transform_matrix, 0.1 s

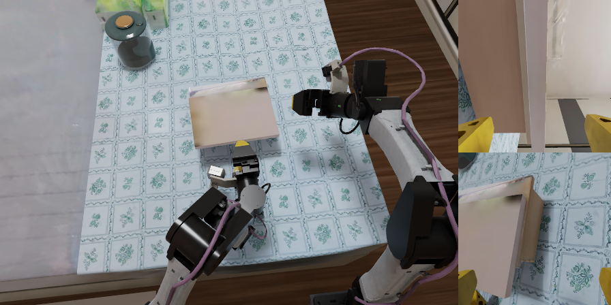R 488 -188 175, 61 46 -65, 20 -88 -43, 94. L 407 1 94, 100 4 0, 0 2 100, 68. Camera 15 55 874, 45 -2 -89, -10 -99 -2
right matrix: 0.768 0.201 0.608 0.488 -0.132 -0.879 0.458 -0.188 0.626 -0.432 -0.649 0.175; gripper: 0.094
left matrix: -0.039 0.003 0.999 0.407 0.999 0.017 0.039 0.001 -0.017 1.000 -0.003 0.094; gripper: 0.068

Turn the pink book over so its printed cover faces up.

right matrix: 0.759 0.220 0.613 0.484 -0.126 -0.874 0.470 -0.187 0.639 -0.434 -0.636 0.181
left matrix: -0.057 0.003 0.998 0.436 0.998 0.000 0.057 0.006 0.000 1.000 -0.003 0.090; gripper: 0.067
